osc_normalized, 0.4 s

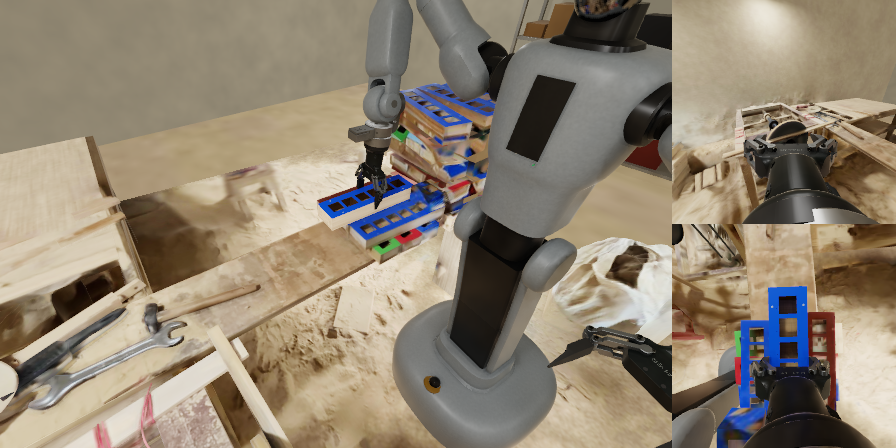R 206 -352 899, 10 -1 -100, -2 -100 1, 83. L 419 325 1082, 92 -30 -26, -31 -95 0, 102. Camera 737 318 1470, -42 -67 -61, -85 53 0

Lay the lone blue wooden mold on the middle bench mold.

[0.004, -0.005, -0.009, -0.001, 0.001, -0.044, 0.19, 0.000, 0.000, 0.000, 0.000, 0.000, 0.000, -1.00]
